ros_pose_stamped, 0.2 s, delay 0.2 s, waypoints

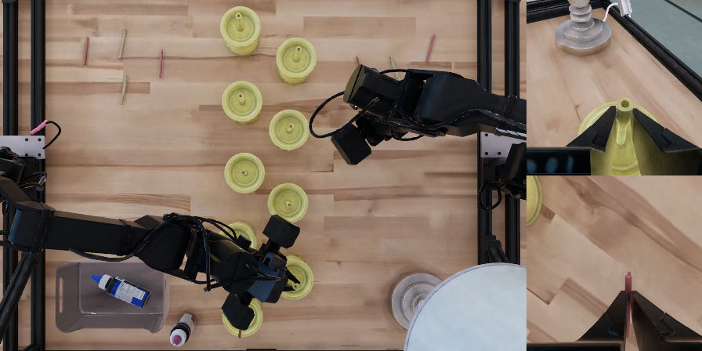R 87 -195 60, -1 18 -98, 59 -79 -15, 2. L -189 -52 112, -42 -75 -51, -88 48 1, 9. Camera -7 -5 852, 0 0 -100, 0 -100 0
right_pose: {position: {x: 0.0871, y: -0.1952, z: 0.0596}, orientation: {x: -0.947, y: -0.309, z: -0.022, w: 0.086}}
right_gripper: {position: 0.0024}
left_pose: {position: {x: -0.1894, y: -0.0515, z: 0.1120}, orientation: {x: 0.446, y: -0.747, z: 0.248, w: 0.427}}
left_gripper: {position: 0.0091}

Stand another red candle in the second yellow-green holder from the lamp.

right_pose: {position: {x: 0.0688, y: -0.1869, z: 0.0689}, orientation: {x: -0.929, y: -0.345, z: -0.050, w: 0.126}}
right_gripper: {position: 0.0000}
left_pose: {position: {x: -0.1891, y: -0.0516, z: 0.1121}, orientation: {x: 0.447, y: -0.746, z: 0.248, w: 0.427}}
left_gripper: {position: 0.0024}
